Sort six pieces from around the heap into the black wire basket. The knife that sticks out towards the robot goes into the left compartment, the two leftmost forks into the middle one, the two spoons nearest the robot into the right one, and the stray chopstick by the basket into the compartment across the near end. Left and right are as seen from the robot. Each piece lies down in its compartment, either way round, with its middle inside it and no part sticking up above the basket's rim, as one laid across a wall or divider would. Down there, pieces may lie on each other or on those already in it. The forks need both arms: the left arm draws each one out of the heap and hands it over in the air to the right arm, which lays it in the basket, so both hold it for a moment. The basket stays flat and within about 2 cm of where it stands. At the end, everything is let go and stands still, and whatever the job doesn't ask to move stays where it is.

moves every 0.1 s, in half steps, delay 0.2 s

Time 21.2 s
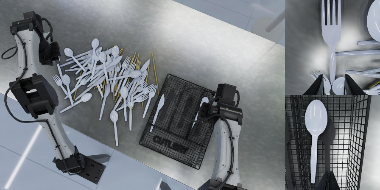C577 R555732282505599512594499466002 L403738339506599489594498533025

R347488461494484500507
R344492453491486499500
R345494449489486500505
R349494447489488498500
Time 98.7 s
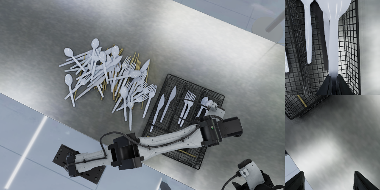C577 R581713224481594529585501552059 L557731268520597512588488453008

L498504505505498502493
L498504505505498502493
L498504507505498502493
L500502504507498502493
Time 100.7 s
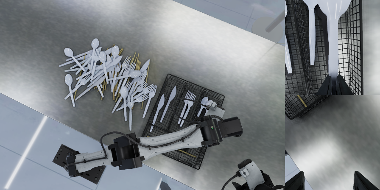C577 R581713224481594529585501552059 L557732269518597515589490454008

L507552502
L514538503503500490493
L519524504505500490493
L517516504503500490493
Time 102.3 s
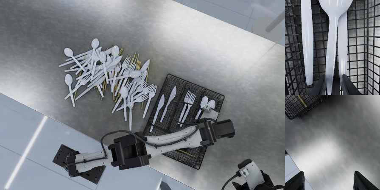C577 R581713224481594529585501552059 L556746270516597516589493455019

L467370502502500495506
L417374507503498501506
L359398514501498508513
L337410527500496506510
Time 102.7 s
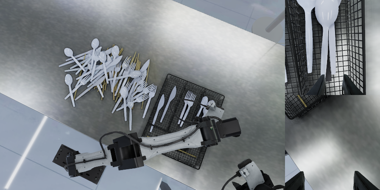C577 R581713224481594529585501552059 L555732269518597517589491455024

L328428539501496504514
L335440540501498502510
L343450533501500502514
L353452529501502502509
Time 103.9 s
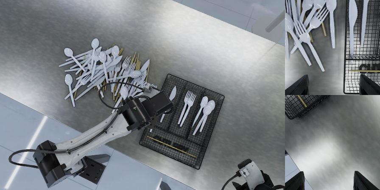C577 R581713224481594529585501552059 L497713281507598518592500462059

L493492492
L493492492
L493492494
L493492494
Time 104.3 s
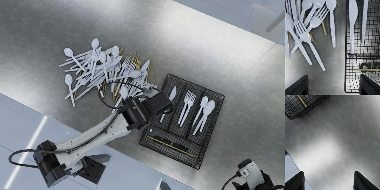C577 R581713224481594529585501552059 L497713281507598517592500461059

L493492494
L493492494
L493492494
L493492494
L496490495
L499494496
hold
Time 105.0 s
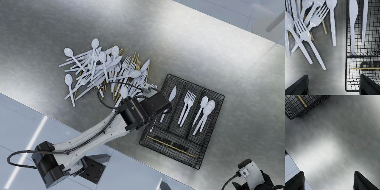C577 R581713224481594529585501552059 L496712280509598517592499460059

hold
hold
hold
hold
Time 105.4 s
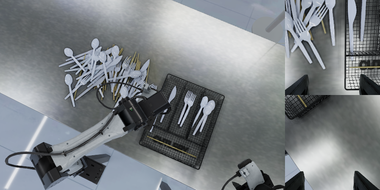C577 R581713224481594529585501552059 L496712280509598516592498460059

hold
hold
hold
hold
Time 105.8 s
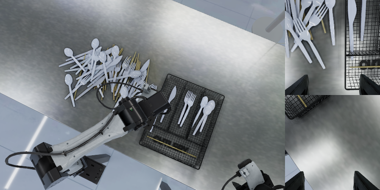C577 R581713224481594529585501552059 L496712280509598516592498460059

hold
hold
hold
hold
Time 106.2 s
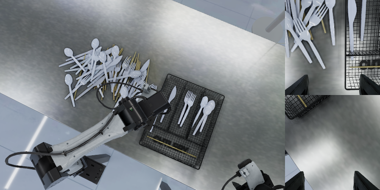C577 R581713224481594529585501552059 L496712280509598516592498460059

done
